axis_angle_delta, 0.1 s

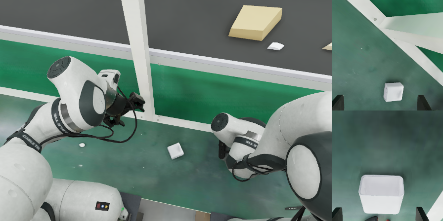R 324 -316 47, 1 -62 -78, 100 3 -1, 89. L 320 201 235, 15 -34 -93, 62 -70 36, 89. Camera 5 15 950, 46 9 -89, 20 -98 0

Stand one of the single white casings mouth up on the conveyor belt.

right position: 0.1 -0.9 -2.8; rotation: 0.76 -0.11 -0.64 3.1
left position: 0.0 0.0 0.0; rotation: -0.19 0.51 -0.84 0.1
